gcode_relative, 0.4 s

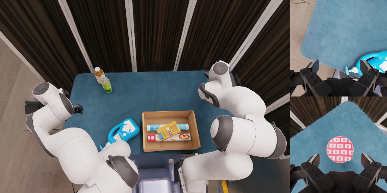R 561 -384 248, 38 -27 -89, -56 -83 1, 85. L 236 492 302, 1 0 -100, 46 -89 1, 85. Camera -93 49 1205, 47 3 -88, 5 -100 -1

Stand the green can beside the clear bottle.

T1 G91 G1 X0.0 Y0.1 Z-4.8 A0.0 B0.0 C0.0 S85.0
T2 G91 G1 X-0.2 Y0.7 Z-0.2
